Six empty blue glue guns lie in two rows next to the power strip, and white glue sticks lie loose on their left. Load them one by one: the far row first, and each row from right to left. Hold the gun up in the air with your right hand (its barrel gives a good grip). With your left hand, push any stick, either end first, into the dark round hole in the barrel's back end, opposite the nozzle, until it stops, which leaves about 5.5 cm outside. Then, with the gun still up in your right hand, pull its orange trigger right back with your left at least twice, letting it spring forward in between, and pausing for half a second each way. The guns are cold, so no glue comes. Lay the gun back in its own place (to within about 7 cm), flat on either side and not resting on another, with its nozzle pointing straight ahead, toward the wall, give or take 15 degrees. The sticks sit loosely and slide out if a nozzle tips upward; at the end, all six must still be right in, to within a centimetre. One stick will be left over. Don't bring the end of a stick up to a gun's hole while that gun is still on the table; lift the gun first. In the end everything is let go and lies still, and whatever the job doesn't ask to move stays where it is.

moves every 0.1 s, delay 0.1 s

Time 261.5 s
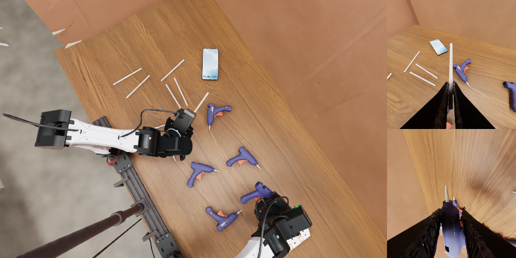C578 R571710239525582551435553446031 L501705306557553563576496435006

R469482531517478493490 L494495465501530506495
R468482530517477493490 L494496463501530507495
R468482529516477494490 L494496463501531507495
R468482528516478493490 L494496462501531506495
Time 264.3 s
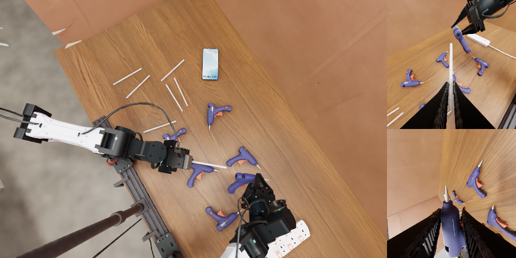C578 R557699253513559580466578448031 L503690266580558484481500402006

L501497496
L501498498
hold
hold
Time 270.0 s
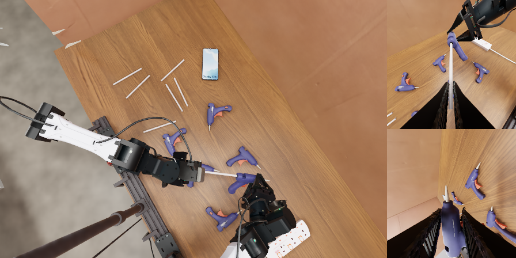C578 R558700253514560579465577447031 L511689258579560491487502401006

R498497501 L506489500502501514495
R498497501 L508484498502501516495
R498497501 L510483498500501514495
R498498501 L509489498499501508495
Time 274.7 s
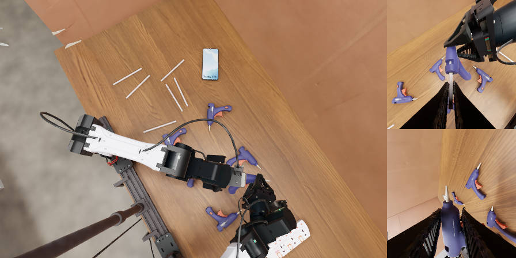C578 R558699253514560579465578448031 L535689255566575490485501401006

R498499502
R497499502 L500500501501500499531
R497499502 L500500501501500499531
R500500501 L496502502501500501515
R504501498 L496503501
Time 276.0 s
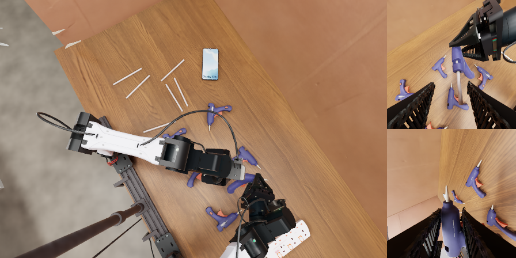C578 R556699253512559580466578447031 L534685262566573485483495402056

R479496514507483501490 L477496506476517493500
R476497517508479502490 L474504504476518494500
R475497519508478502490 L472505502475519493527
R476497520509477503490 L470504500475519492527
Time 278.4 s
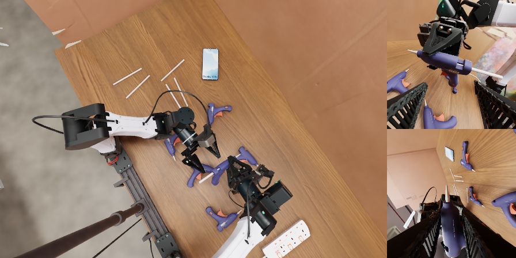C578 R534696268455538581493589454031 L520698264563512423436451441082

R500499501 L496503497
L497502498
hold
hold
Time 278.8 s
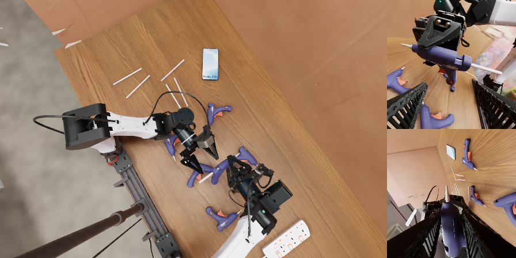C578 R534696268454536581493589456031 L519699263561512422436449442082

hold
hold
L505502494500500501500
L510504488
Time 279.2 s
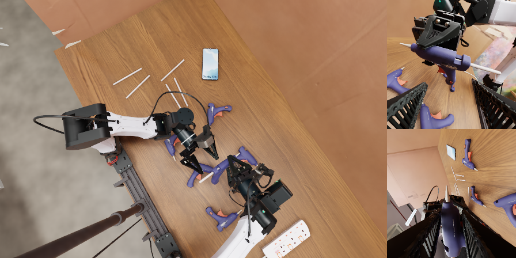C578 R534696268454536581493590456031 L519700263561512421436449443082

L515505484499499502500
L518503483499497502500
L519500487499496501500
L520497491500496500500
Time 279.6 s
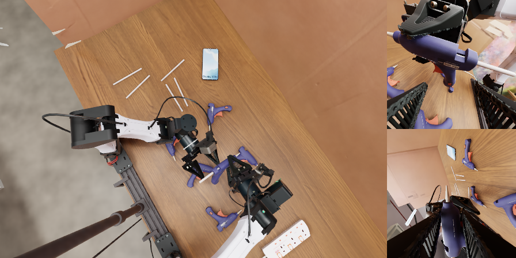C578 R534696268454536581493590456031 L521703257559513420437446444082

L518495495500496500500
L517492496500496498500
L516492496500497498500
L516493495500497498500
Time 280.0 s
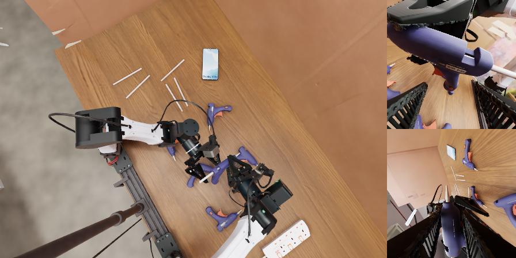C578 R534696268454536581493590456031 L523705255560513421439444444082

L516493494500497498500
L516492494501497498500
L515491495501497498500
L513490498501497497500
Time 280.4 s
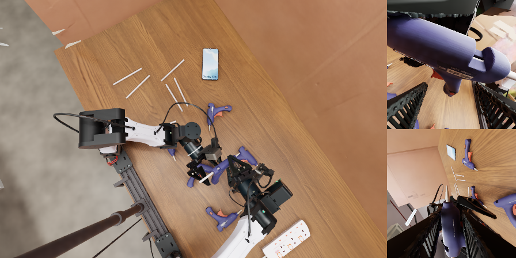C578 R534696268454536581493590456031 L525705253560514421440443444082

L512492500501498498500
L511492500501498498500
L510492500501498498500
L510492500501498497500
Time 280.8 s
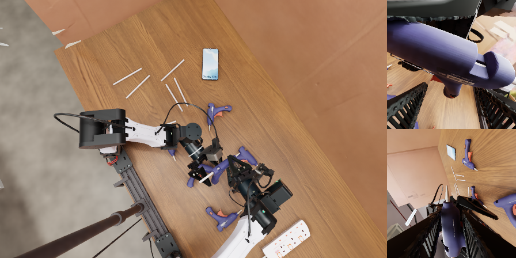C578 R534696268454536581493590456031 L526705253561514422440444443082

L508493500
L505497500500499499460
L502498500500500499460
L501499500500500500460
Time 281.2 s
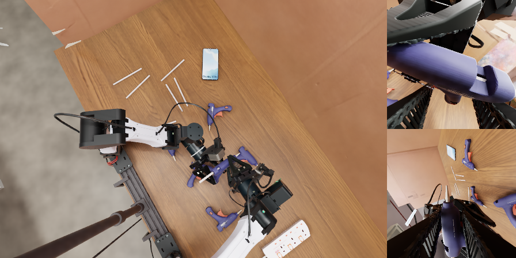C578 R534696268454536581493589456031 L528704254563514424441445441043

L499497498500501499474
R498499500 L499498500500500499485
R497499500 L500498501500500499490
R498499500 L500498502500500499490
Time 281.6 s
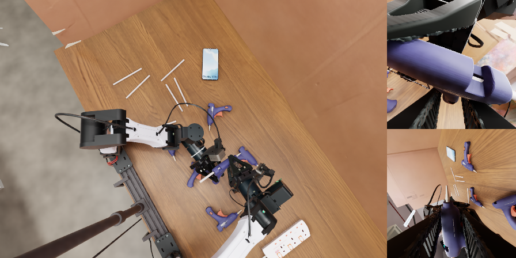C578 R534696268455537581495589456031 L527704253562513422440444443028

R498499500 L500498501500500499490
R498499500
R498499500
R498499500
R498499500
R498499500
R498499500
R498499500 L500499500500500499540
R498499500 L500499500500500499540
L499501500500500500527
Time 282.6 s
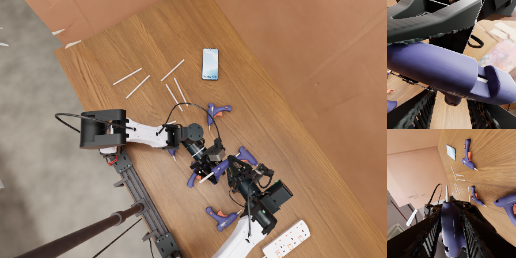C578 R533695268453535581491590456031 L528703253562512422439446443067

R502502500 L499502500500500502506
R502502501499500497490 L499502500
R502502501 L499502500
R502502501
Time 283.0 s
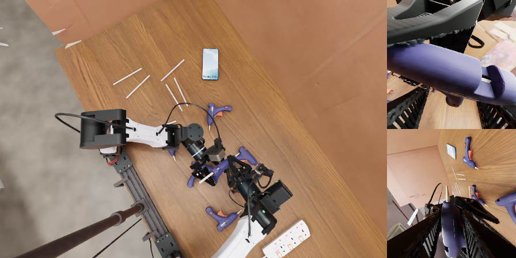C578 R533695268453535581491589456031 L527703253562513422439445443072

R503501501
R503500500
R502500501
R502498501
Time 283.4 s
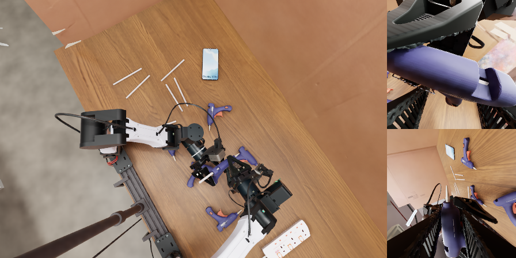C578 R533696268454537580492589455031 L527703253562513422440444443072

R502497501
R502497501 L500499500500500499460
R502497501 L500499500500500499460
R500496501 L501499501500499500465
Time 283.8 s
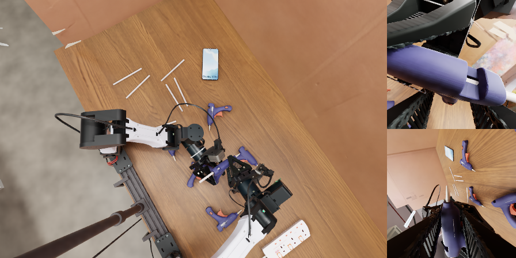C578 R535697268455539580494588453031 L527703252560513421438445444042

R497494501502499502490 L502500503500498500476
R497494501502499502490 L502500503500498500476
R497494501503498501490 L502500503499498501476
R498498500 L500500500500500500489
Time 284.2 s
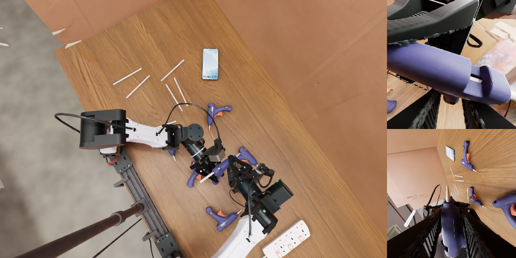C578 R534696268454538581494589455031 L527703253562513422440445443029

R498499500 L500500500500500500489
L500500499500500500489
hold
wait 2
L499500499500501500540
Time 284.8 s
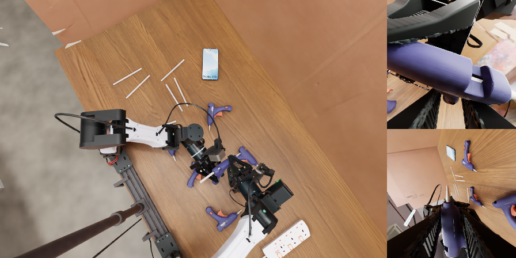C578 R534696268454537581494590456031 L527703253562513422440444443036

L499500500500501500540
L500500500500500500528
R503503499 L499500500500500500505
R504503499
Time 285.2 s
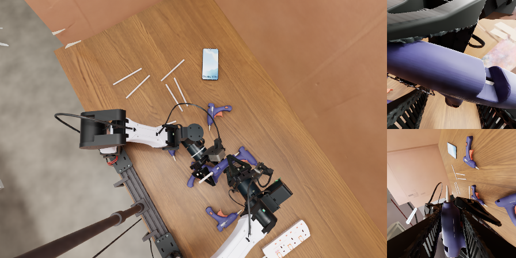C578 R533695269452535581493590457031 L527703253562513423440444443072

R504503499
R504503499
R503503499
R503503499 L491499510
R503502499 L483497520
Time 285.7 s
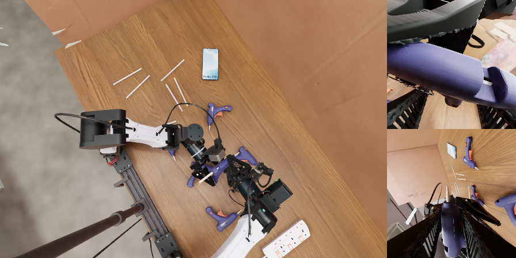C578 R533695269453536580494590456031 L527703253562513423440445442072

R502501499 L474498530501498501500
L469501531501497503500
L470502527501497503500
R508506495496500497490 L475504523502491505500
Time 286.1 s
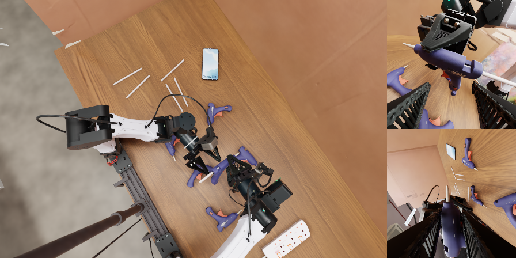C578 R533696268453537580493589454031 L519700266568515428446444437072

R517512490493500494490 L479508521502486507500
R530517487491498487490 L484511521503481508473
R538521483490497481490 L490514525503477509473
R531517488494496481490 L495516522502481508487
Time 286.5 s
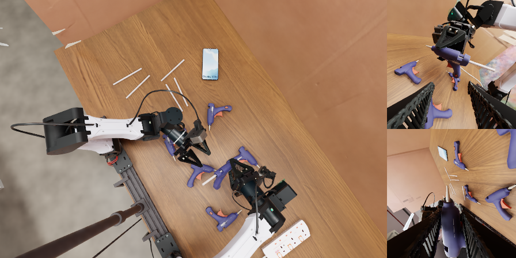C578 R539700264454548575495583444031 L514699270577520439457445429046

R531519486493495480490 L497518523502480509500
R532520484490495481490 L496521524501479511500
R530519485491496484490 L496519521501481510500
R532521483489496483490 L496518522501480509500
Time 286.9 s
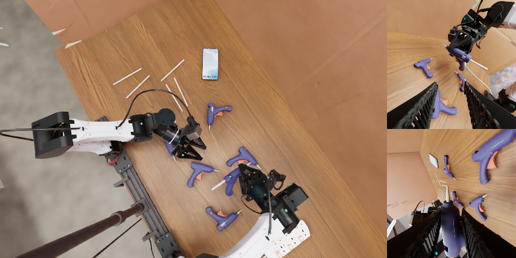C578 R549706259461563567511576435031 L513701277586527457477445420045

R533522481487496483490 L496521523501479510500
R530519484489496484490 L495522519500482510500
R532521482487497484490 L496522519501481510500
R534523479485496484490 L495523520501479511500
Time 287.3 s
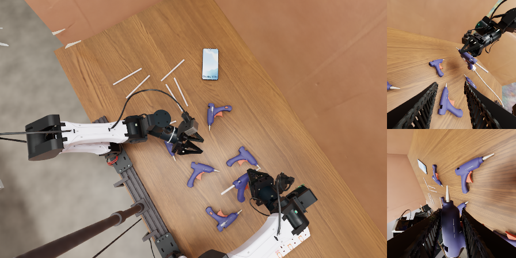C578 R556711255468574559522566429031 L512703282590532471493446416045

R530520482487497486490 L495521518501482509500
R532523479486497485490 L495521521501480509500
R534523477485497484490 L493524522501478510500
R530519480487497486490 L493523518500481510500
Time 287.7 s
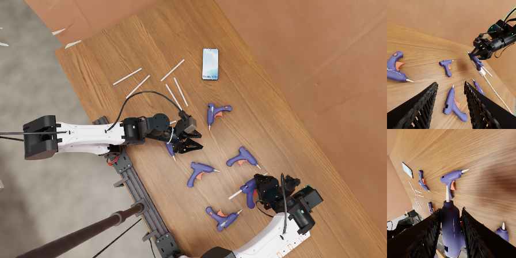C578 R565718249478586546532551420031 L511706287592539490513448415045

R533521479485497485490 L493522521501480510500
R537522478484497484490 L492522523501478510500
R533519481486497486490 L494518520501481508500
R534522478485497485490 L494516522502479508500
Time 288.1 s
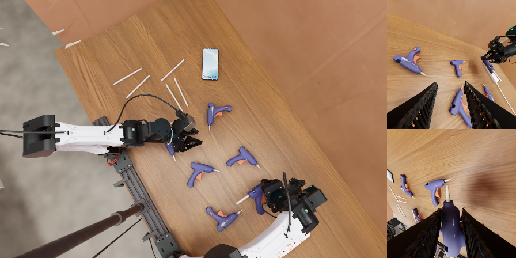C578 R574724244488593534540535415031 L509710292589546507532452419045

R537523476484497484490 L494517523502478509500
R532520479486497486490 L495515520502481508500
R530525479485498486490 L497512523502479507500
R530530480484497484490 L498509524503478506500
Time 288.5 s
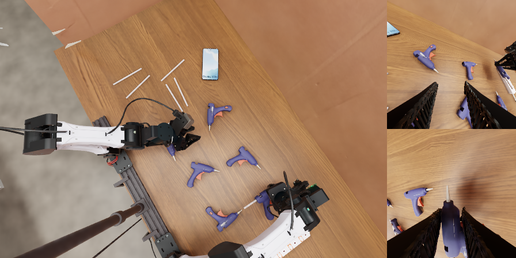C578 R584729241503597523546520413031 L507715297582553524550457425045

R523530480484498487490 L499507520502481505500
R508540480485498494490 L497508523503478506500
R502546484487499496490 L496509525503476507500
R499540488490499498490 L496511528504473508500
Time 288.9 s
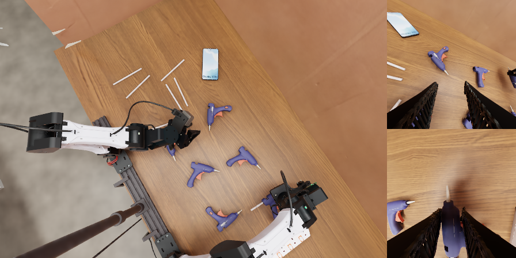C578 R589739237513598515547507412031 L505718303571558541567464435045

R496531490492499500490 L495510529504471508500
R496521493494499500490 L494509529505471507500
R497516495495498500490 L494508529505470506500
R496515496496498500490 L493508529506470506500
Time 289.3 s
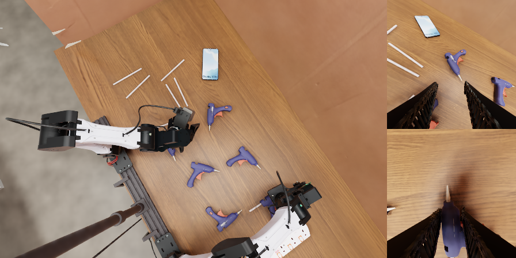C578 R589743236513598512547505412031 L503722311550563559585476454045

R496516496496498500490 L494508528506471505500
R495514496496498501490 L494508528506471504500
R495512496496499501490 L494508529507471504500
R496511496496499501490 L493508529507470504500
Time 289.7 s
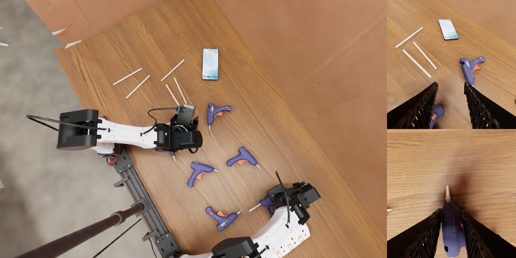C578 R589744236513598512547505412031 L502725316529565570595486473045

R496511496496499501490 L493508530508470504500
R496511496496498501531 L494508530508470503500
R496509497496499500531 L494508529508471503500
R501501501497499500525 L494509529509471502500
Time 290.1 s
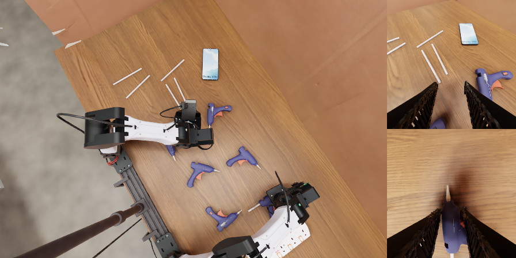C578 R588746235512599510548503412060 L499728324501563578600498501045

R507494504 L495510528509472502500
R509483505 L497509522508479500500
R512475506 L499507516507485498500
R511471506502500497500 L499504511506491498500
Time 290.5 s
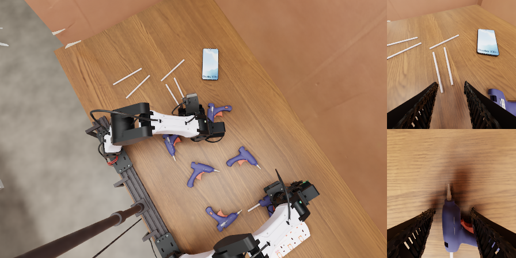C578 R588744235510599507548501412061 L498730330480559578597501523045

R510473506502500497500 L498505510506493500500
R508477505502500497500 L496506509505495502500
R508479505502500497500 L496506509504496503500
R507480504502500497500 L497505508504497504500
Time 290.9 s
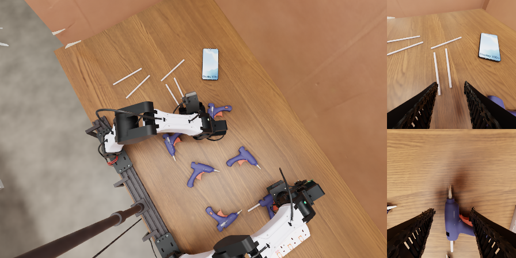C578 R589740236510599507548501412061 L498730332478558578596498528045

R508479505502500497500 L497505508503497504500
R508478504502500497500 L497506508503497504500
R508478505502500497500 L496506508503497504500
R507483504502500497500 L497506506503497504500
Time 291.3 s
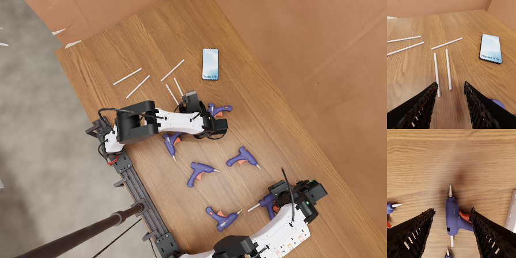C578 R589736236510599507548501412061 L498730333476558578595499530045

R506487504502500497500 L497506505503498504500
R505489503502500498500 L497506505503499504500
R505489503502500498500 L497505505503499504500
R506489503502500497500 L497504504503499503500
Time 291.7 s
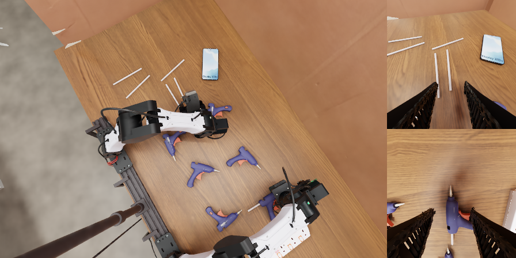C578 R590736236510599507548501412061 L497732333474556578595500531045

R506489503502500497500 L499502503
R505490503
R504491502
R502493501
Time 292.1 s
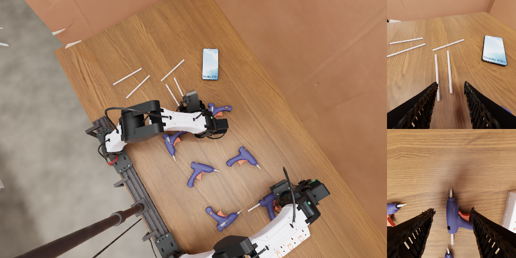C578 R591734237512599508548501412061 L497732334473554580595501532045

R501495501
R501496500
R500496500
R500497500
R500497500
R500497500
R500497500
R500497500
R500497500
R500497500
R500497500
R500498500
hold
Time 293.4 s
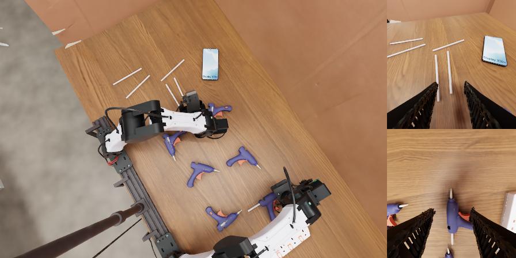C578 R591733237513599508548501412061 L497732334473554580595501532045

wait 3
R496501505500504501500
R492501510500509501500
R486501516501516500500
R483500520501522500500
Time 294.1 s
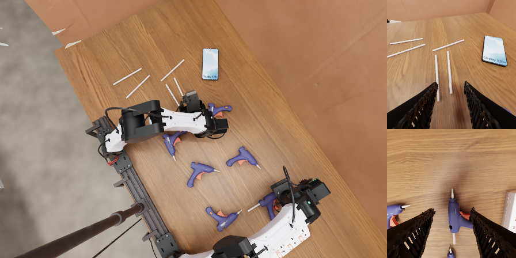C578 R589733241513599509542502409061 L497732334473554580595501532045

R481501520501527500500
R482502519500530500500
R482505517500532500500
R483505517500533500500
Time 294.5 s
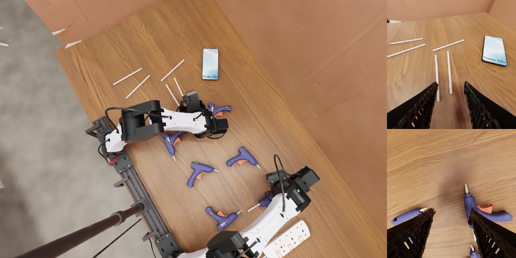C578 R583732249516598507518504402061 L497732334473554580595501532045

R483505516500533500500
R483504516500533500500
R484504516500533500500
R486504517500533499500
